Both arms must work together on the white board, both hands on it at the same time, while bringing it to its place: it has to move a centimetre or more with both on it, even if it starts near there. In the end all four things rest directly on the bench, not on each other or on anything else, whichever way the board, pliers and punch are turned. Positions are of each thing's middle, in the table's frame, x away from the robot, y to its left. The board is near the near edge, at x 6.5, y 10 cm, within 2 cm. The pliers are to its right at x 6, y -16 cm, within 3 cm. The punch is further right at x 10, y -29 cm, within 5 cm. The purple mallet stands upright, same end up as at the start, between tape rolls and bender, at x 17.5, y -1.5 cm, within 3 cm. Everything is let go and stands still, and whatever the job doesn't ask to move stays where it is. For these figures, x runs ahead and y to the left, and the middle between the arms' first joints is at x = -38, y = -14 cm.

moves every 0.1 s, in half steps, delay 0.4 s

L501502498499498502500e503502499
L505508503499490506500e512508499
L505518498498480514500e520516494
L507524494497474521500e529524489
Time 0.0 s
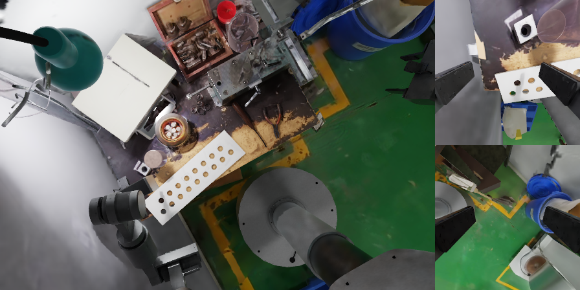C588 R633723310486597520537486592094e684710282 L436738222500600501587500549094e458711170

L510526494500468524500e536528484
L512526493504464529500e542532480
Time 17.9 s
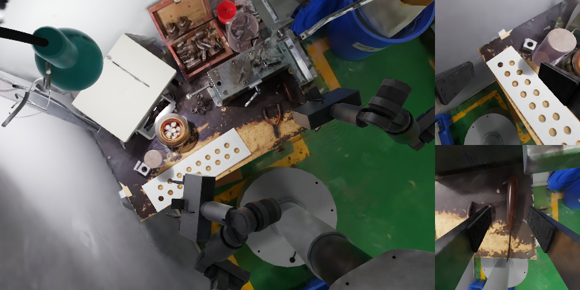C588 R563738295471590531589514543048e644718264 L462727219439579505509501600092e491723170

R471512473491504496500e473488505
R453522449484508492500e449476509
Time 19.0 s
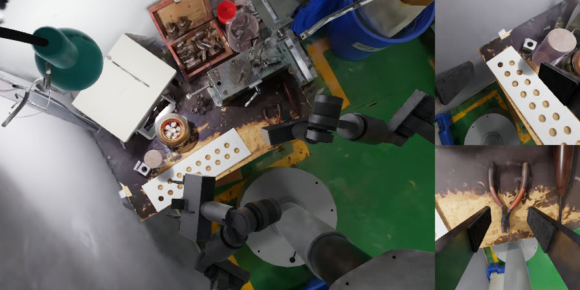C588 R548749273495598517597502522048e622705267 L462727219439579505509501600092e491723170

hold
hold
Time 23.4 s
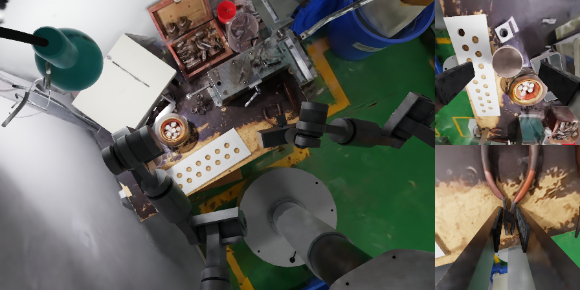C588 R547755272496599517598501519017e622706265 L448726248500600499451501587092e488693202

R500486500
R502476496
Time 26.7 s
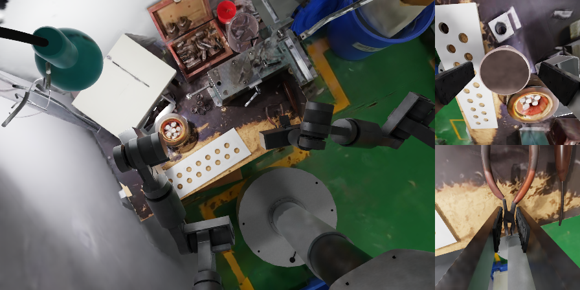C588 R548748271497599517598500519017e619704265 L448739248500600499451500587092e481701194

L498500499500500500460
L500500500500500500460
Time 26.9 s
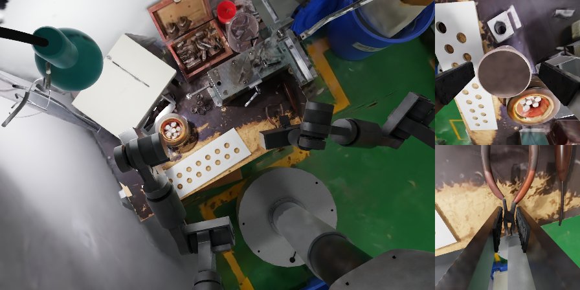C588 R548748271497599517598500519017e619704265 L448740248500600499450501587092e479702192

L500500500500500500460
L500500500500500500460
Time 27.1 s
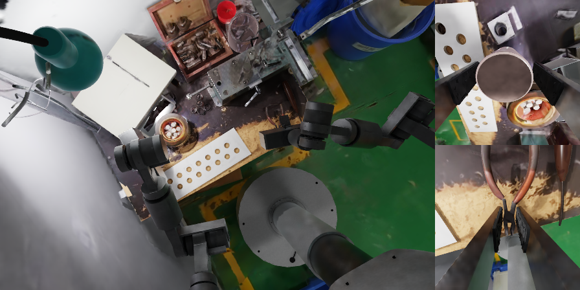C588 R548748271497599517598500519017e619704265 L447741248500600499451501587058e477703191

L500488500
L500476500
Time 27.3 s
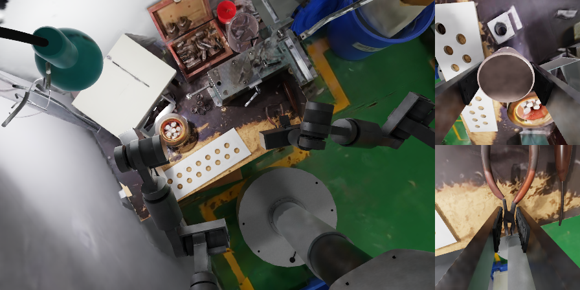C588 R548748271497599517598500519017e619704265 L447741248500600499451501587058e477703191

L500460500
L499448502e474478512
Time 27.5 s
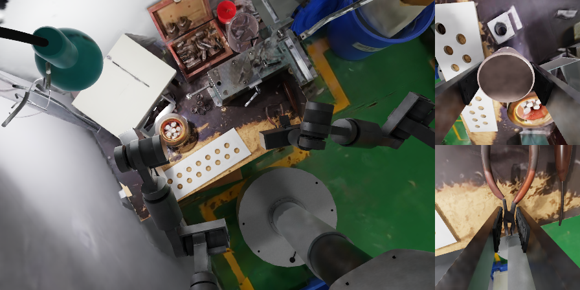C588 R548748271497599517598500519017e619704265 L447741248500600499451501587058e477703191

L499446502e470476512
L498446499
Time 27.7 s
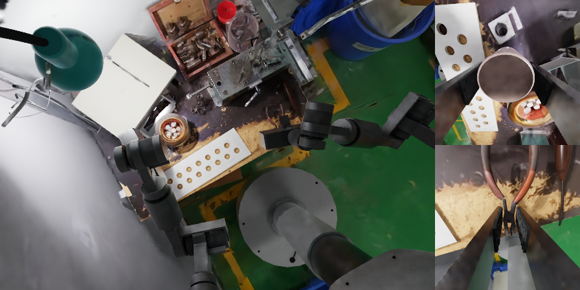C588 R548748271497599517598500519017e619704265 L447739247500600499451501587058e477702192

L500444500
L499444502
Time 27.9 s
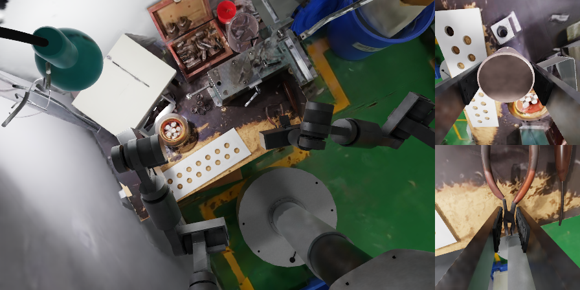C588 R548748271497599517598500519017e619704265 L448733248500600499451501587058e475699194

L499452502
L502458501e476476509
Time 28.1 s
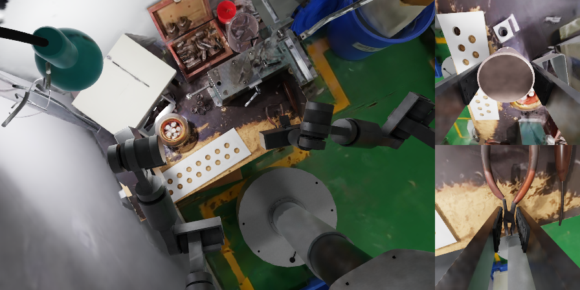C588 R548748271497599517598500519017e619704265 L448728248500600499451501587058e473697195

L502476501e478488501
L497494501
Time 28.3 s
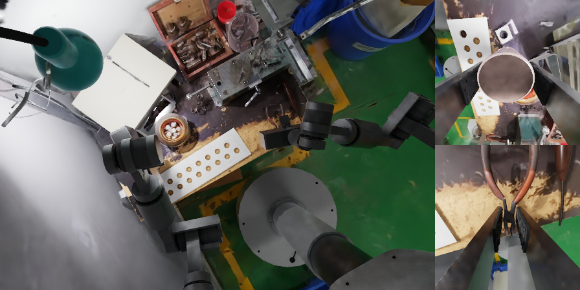C588 R548748271497599517598500519017e619704265 L447722248499600499451501587058e472694198

hold
hold
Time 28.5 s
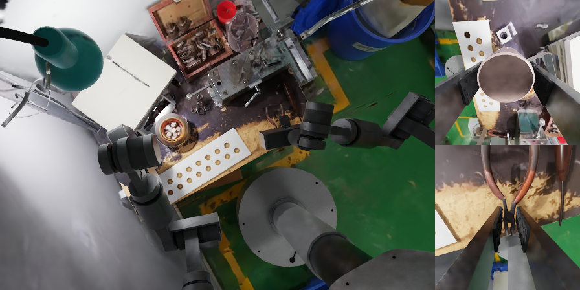C588 R548748271497599517598500519017e619704265 L448717248500600499451501587058e471691199

hold
R486500491500508500490e484492492
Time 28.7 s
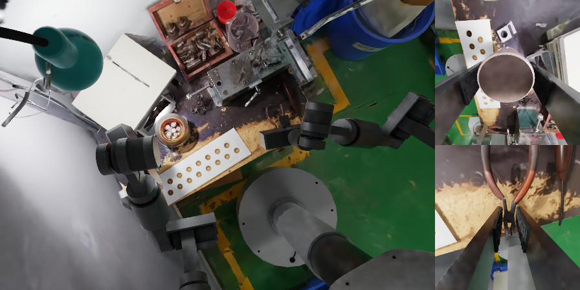C588 R548748271497599517598500519017e619704265 L448716248500600499451501587058e469690199

R455496472500528500490e452476475
R435492459500538500490e429462462
R449492463501528498490e444466469
R477496483500510500490e476484486
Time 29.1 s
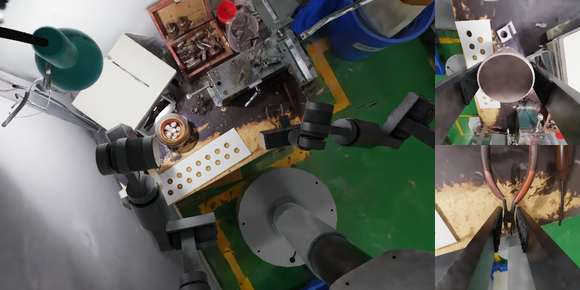C588 R548748270497599516599500516017e617703264 L448716248500600499451501587058e469690199

R495498497
hold
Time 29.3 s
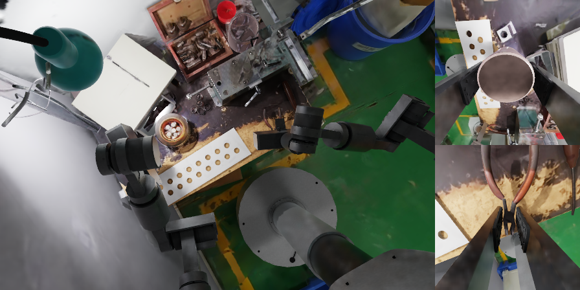C588 R541747266500599516600500500017e612700261 L448716248500600499451501587058e469690199

hold
hold
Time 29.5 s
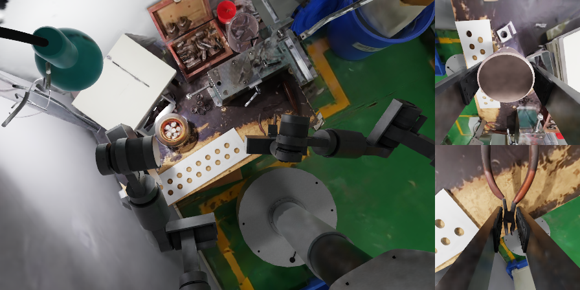C588 R538747263501599516600500496017e608698259 L448716248500600499451501587058e469690199

L517500519502508501490e504496506
L564500566502528501490e513482519
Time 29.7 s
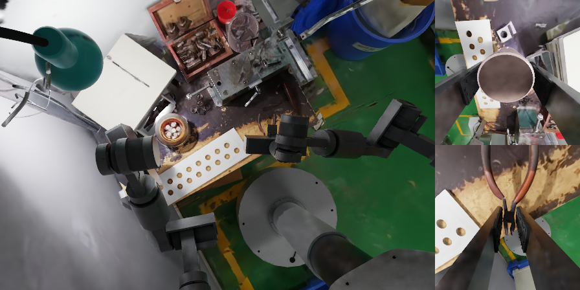C588 R538747263500599517600500496017e608698259 L448716248500600499451501587058e469690199

L620506607502548501490e523464535
L661512618502558501490e531456543
L674522595500556500490e535454543
L650524562498542499490e532460535
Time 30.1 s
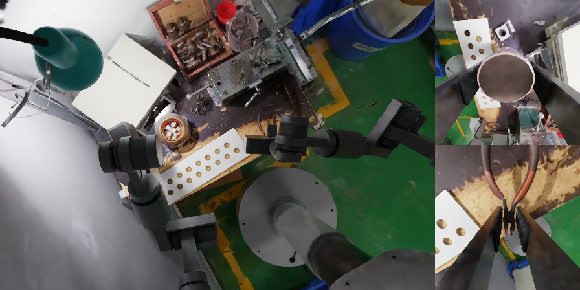C588 R538747263500599517600500496017e608698259 L453716254499600500459500591058e470688201

L594518531496524498490e523472522
L537506511498510499490e509488509
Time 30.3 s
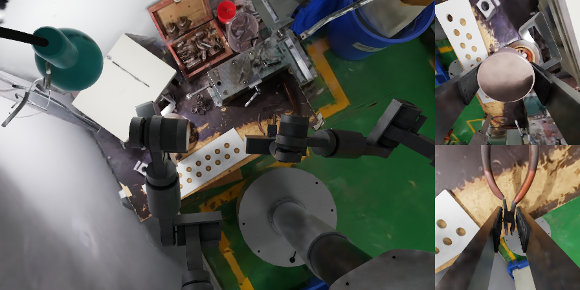C588 R538747263500599517600500496017e608698259 L470718268499600501480499598058e473684205

L505500503
hold
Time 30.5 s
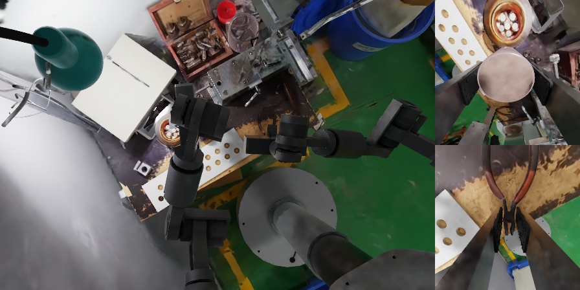C588 R538747263500599517600500496017e608698259 L488721275500600500497500600058e477680209

hold
hold
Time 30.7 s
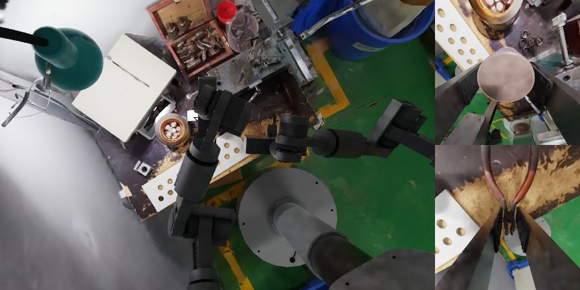C588 R538747263500599517600500496017e608698259 L492722276500600499501501600058e478678211

hold
R500504500 L500512500
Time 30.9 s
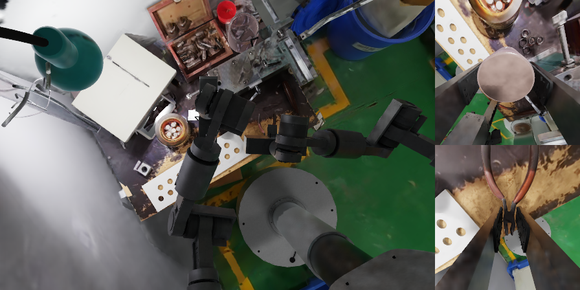C588 R538747263500599517600500496017e608698259 L492721277500600499501501600058e478678211

R500508500 L500522500
R498510499 L501524498
R500510500 L501526498e473502492
R501510498 L500526500e466498493
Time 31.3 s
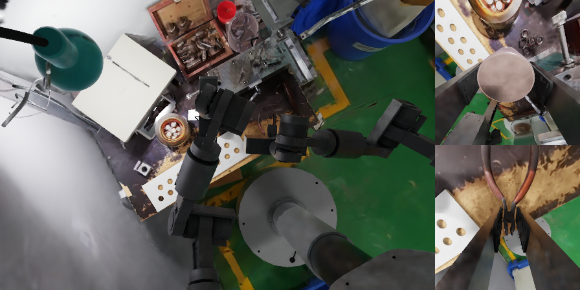C588 R538747264500599517600500496017e608698259 L492722277500600500501500600058e478678210

R500510500501502498490 L497524501
R500510500 L497524501
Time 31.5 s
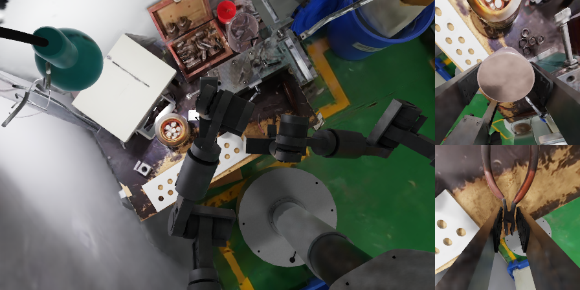C588 R537748264500599517600501496017e608698259 L493725276500600499501501600058e477679210

R500510500 L500526500
R500508500 L501526498e479502492
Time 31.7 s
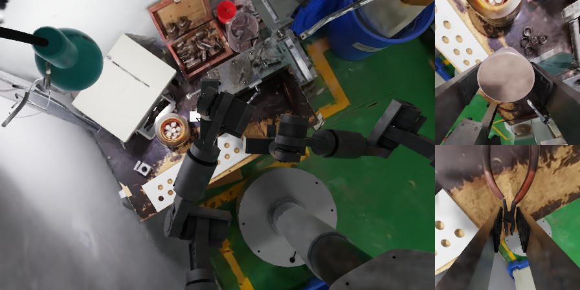C588 R537749263500599517600501496017e608699259 L492728276500600499502501600058e475679209

R500510500 L498524499e475498493
R498510499 L498524499
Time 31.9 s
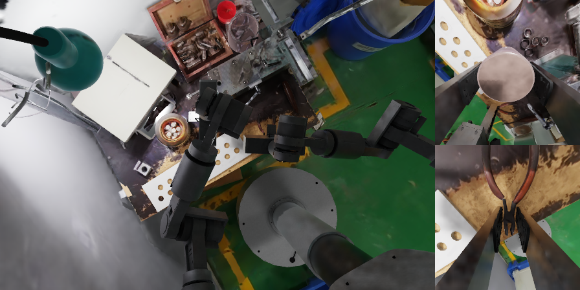C588 R538750264501599517600500495017e609699258 L492730277500600499501501600058e474680208

R500510500 L500524500
R500508500 L500522500
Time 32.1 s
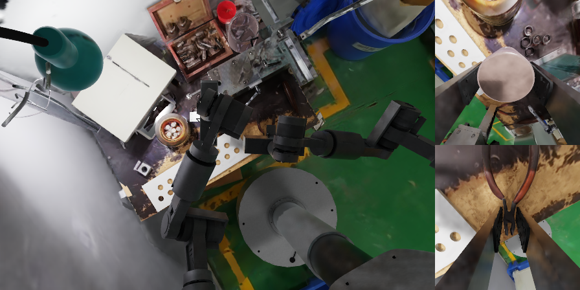C588 R538751264501599517600500495017e609699258 L493733276500600499502501600058e473680208

R501508498 L500520500e485500495
R500506500 L500514500e482496496
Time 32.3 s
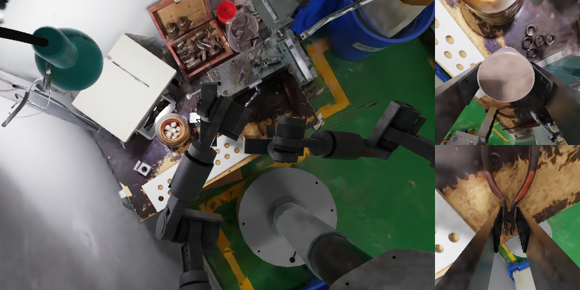C588 R537752264501599517600500495017e609700258 L492735276500600499502501600058e471681207

L498508499
R500500500500500500528 L500504500500500500523
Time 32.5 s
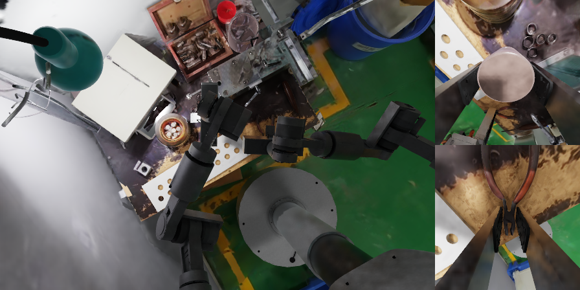C588 R537753264501599517600500495017e609700258 L493738276500600499502501600058e471681207

R501500498500500500528 L500502500500500500523
R500500500500500500516 L500500500500500500515
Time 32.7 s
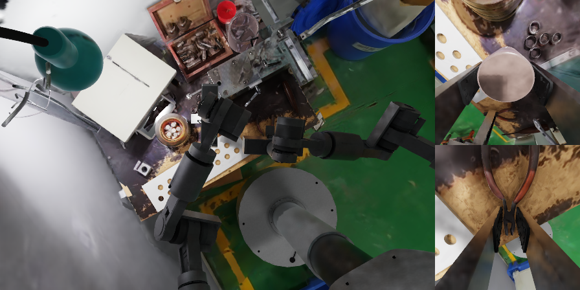C588 R537754263501599517600500495017e609700257 L492740276500600499502501600058e470681206

hold
hold
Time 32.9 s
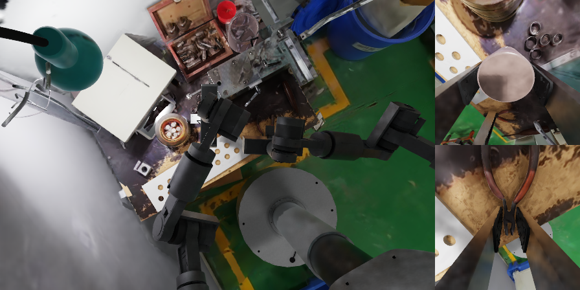C588 R537754264501599517600500495028e609700257 L492740276500600499502501600065e469681206

hold
R503488499 L500490500
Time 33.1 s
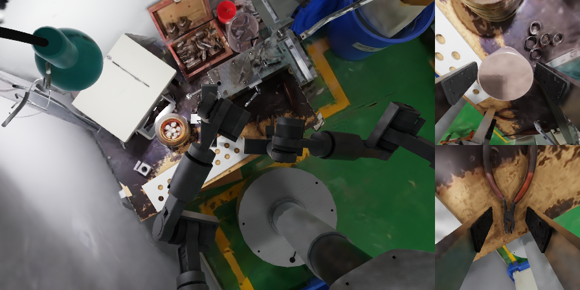C588 R537754263501599517600500495044e609700257 L492740276500600499502501600080e469681206

R503474499 L500478500
R509458500 L500460500
R517444501 L500448500
R524444500 L499444502
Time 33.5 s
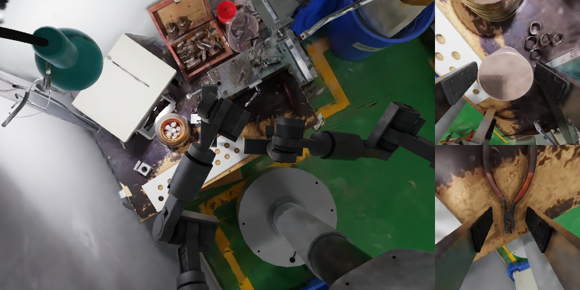C588 R538753263501599517600499495044e609700258 L492740276500600499502501600080e469681207

R529446500 L499446502e484464510
R530448501 L500446500e481462511
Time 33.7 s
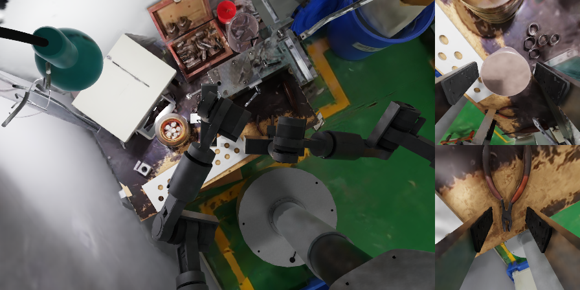C588 R539749263502598517600499495044e609699259 L492736276500600499502501600080e469679207

R533450500 L500444500
R533456500 L500450500
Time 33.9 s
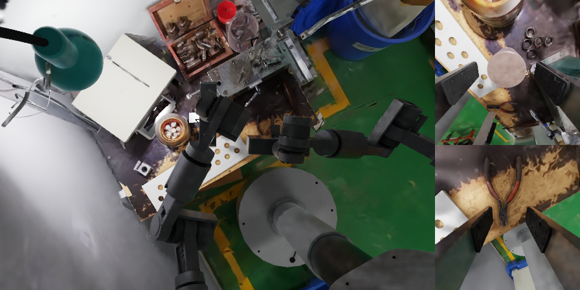C588 R541743263501598517600499495044e609698260 L492730276500600499501501600080e468676209

R530462501 L500456500
R515480501 L500478500
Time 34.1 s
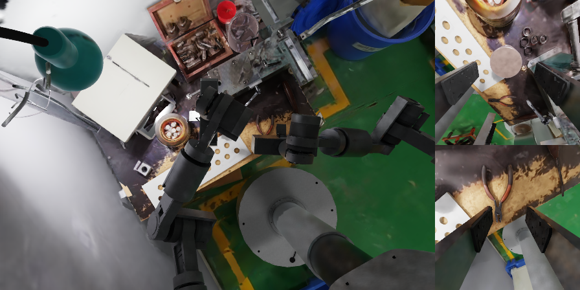C588 R545737263502598517600499495044e609697262 L492724277500600499501501600080e467672210

R504496502 L500494500
hold
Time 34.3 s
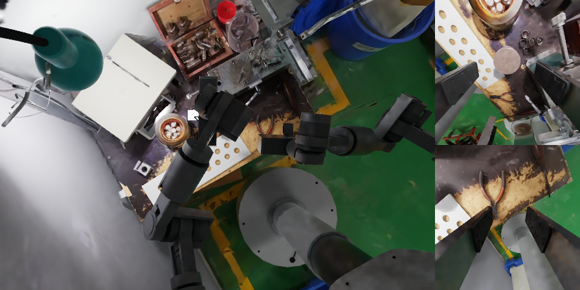C588 R548732263501598517600499495044e609696264 L492719276500600499501501600080e466669211

hold
hold
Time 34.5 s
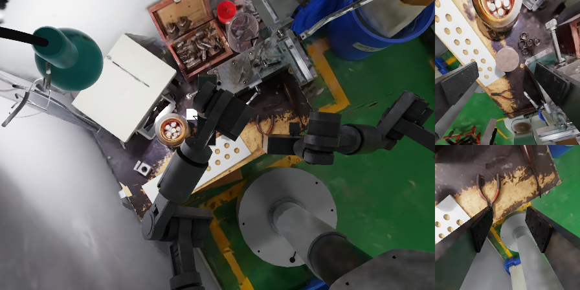C588 R550729263501599517600500495044e610696264 L491715277499600500501500600080e466667212

hold
hold
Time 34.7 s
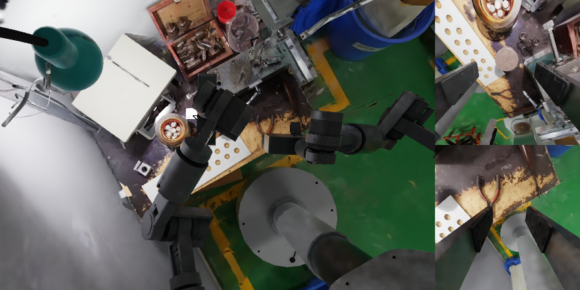C588 R551729264501599517600500495044e610696265 L491715277499600499501501600080e466667212

hold
hold
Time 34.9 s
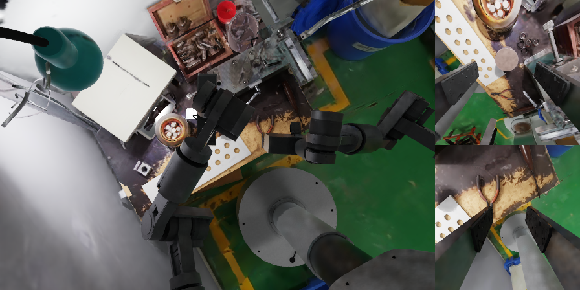C588 R551729264501599517600500495044e610696265 L491715277499600499501501600080e466667212

hold
hold
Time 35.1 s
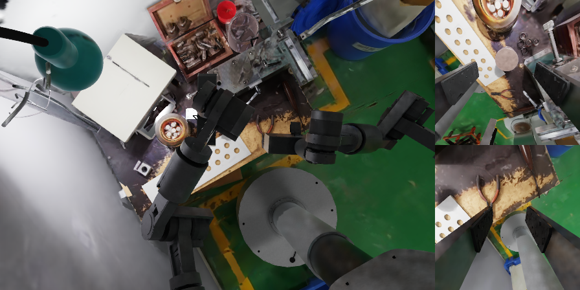C588 R551729264501599517600500495044e610696265 L491715277499600499501501600080e466667212

hold
hold
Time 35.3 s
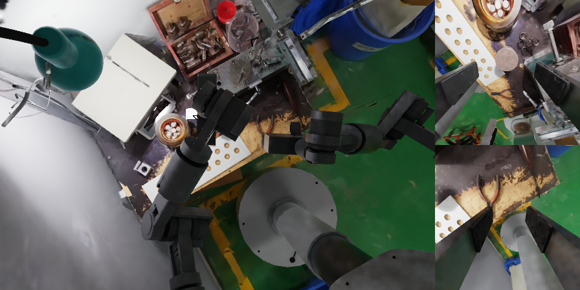C588 R551729264501599517600500495044e610696265 L491715277499600499501501600080e466667212

hold
hold
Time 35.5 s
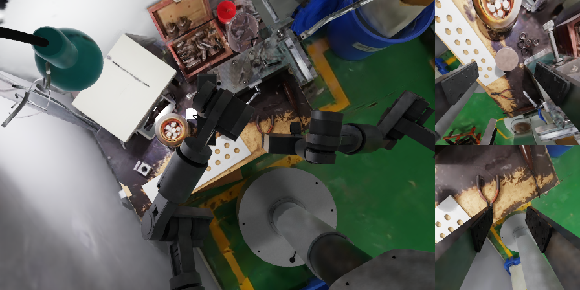C588 R551729264501599517600500495044e610696265 L491715277499600499501501600080e466667212

hold
hold
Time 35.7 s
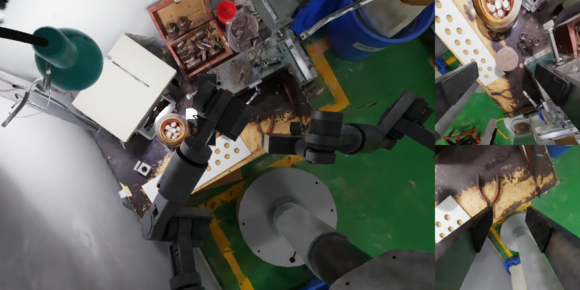C588 R551729264501599517600500495044e610696265 L491715277500600499501501600080e466667212

done
